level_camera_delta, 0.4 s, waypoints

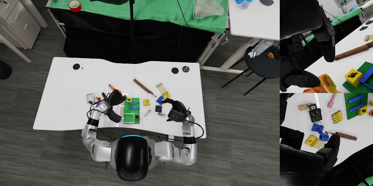R 146 912 229, -70 70 -11, -25 -9 96, 93, tips -4 29 133, -7 141 128, -42 45 65. L -139 963 315, -6 92 39, -91 11 -41, 35, tips 13 -63 127, 12 -105 132, -36 -43 60. Camera 1091, 0 93 36, 100 0 0

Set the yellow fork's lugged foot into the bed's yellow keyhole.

R500500500500500500504t500500500i500499500 L496535521510512517498t500499500i500501500
